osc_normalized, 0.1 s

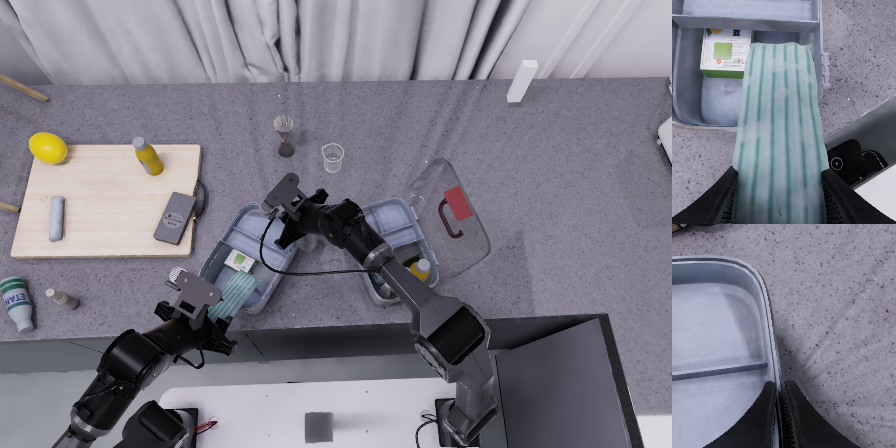R 396 55 92, 37 49 -79, 79 -61 -1, 3. L 179 172 165, 42 -28 -86, -51 -86 3, 39. Camera -1 0 1013, 38 -5 -92, -4 -100 4

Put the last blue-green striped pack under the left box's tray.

[0.000, -0.003, 0.002, 0.000, 0.000, 0.000, 1.00, -0.004, 0.000, 0.004, 0.001, 0.003, -0.004, 1.00]
